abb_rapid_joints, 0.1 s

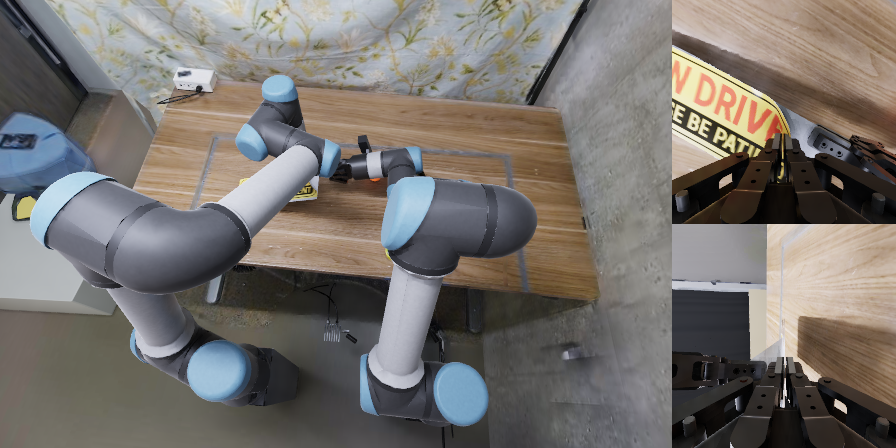R joints -181 -56 108 -133 -18 -11, 570 106 117, -3 95 -31, 2 -31 -95, 2. L joints -200 -74 102 -116 -98 -47, 554 153 144, -8 -12 -99, 45 -89 7, 2. Camera -19 16 1014, 43 2 -90, 9 -100 1
T_ROB_R: MoveAbsJ [-181.0,-55.8,108.3,-132.8,-18.3,-10.7], vmax, fine, tool0;
T_ROB_R: g_MoveTo 2.4;
T_ROB_L: MoveAbsJ [-200.4,-73.9,102.2,-116.2,-98.2,-46.9], vmax, fine, tool0;
T_ROB_L: g_MoveTo 2.3;

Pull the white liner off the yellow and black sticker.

T_ROB_R: MoveAbsJ [-181.2,-55.3,108.2,-131.7,-17.7,-11.6], vmax, fine, tool0;
T_ROB_R: g_MoveTo 0.3;
T_ROB_L: MoveAbsJ [-200.4,-73.9,102.2,-116.2,-98.3,-46.9], vmax, fine, tool0;
T_ROB_L: g_MoveTo 0.0;
